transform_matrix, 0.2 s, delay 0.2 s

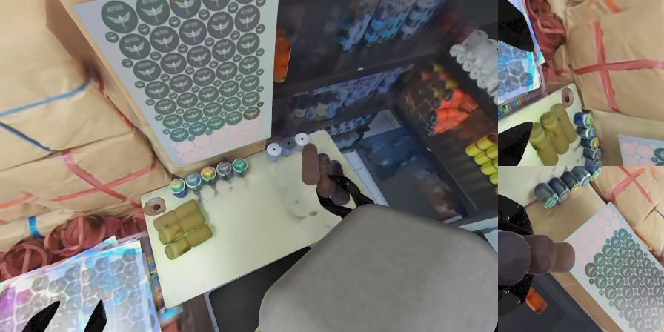R 302 -234 200, 90 42 9, 22 -63 74, 50. L 276 444 229, 77 -30 -56, -38 -93 -2, 92. Camera 161 70 866, 39 -17 -91, -40 -92 0
right matrix: -0.372 0.219 0.902 0.302 0.652 -0.630 0.422 -0.234 0.661 0.745 0.092 0.200; gripper: 0.050
left matrix: 0.512 -0.379 0.771 0.276 -0.226 -0.925 -0.305 0.444 0.829 -0.018 -0.559 0.229; gripper: 0.092

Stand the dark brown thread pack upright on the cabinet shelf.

right matrix: -0.132 0.180 0.975 0.382 0.503 -0.835 0.222 -0.298 0.854 0.520 0.019 0.254; gripper: 0.008
left matrix: 0.513 -0.424 0.746 0.280 -0.256 -0.905 -0.339 0.439 0.819 -0.017 -0.573 0.224
